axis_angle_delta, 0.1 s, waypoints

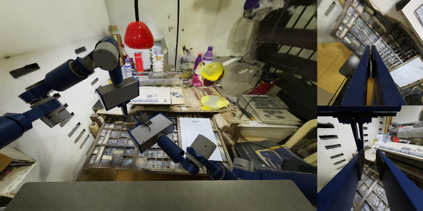R 455 105 150, 77 61 -16, 62 -79 -1, 21. L 489 167 133, 10 9 -99, 66 -75 0, 2. Base. Head 0 42. Camera 113 -2 513, 75 0 -67, 0 -100 -1

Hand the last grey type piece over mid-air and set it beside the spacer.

right position: -0.9 0.7 -0.5; rotation: 0.43 -0.71 0.56 1.7; gripper: 2.2
left position: 0.0 0.0 0.0; rotation: -0.13 0.23 -0.97 0.3; gripper: 0.0
base: 0.0 0.0 0.0
head: 0.0 -0.3
